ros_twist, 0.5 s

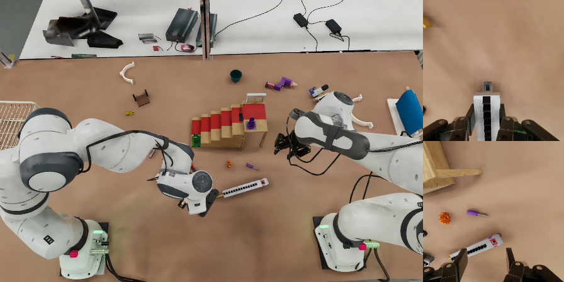R 282 -298 185, -12 33 -93, -28 -92 -29, 55. L 162 102 31, 12 24 -96, -84 54 3, 33. Camera -157 -10 1206, 44 0 -90, -2 -100 -1

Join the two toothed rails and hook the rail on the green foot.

right_twist: {linear: {x: -0.047, y: 0.067, z: -0.046}, angular: {x: 0.06, y: 0.28, z: -0.64}}
right_gripper: {position: 0.054}
left_twist: {linear: {x: 0.000, y: 0.000, z: 0.000}, angular: {x: 0.00, y: 0.00, z: 0.00}}
left_gripper: {position: 0.000}
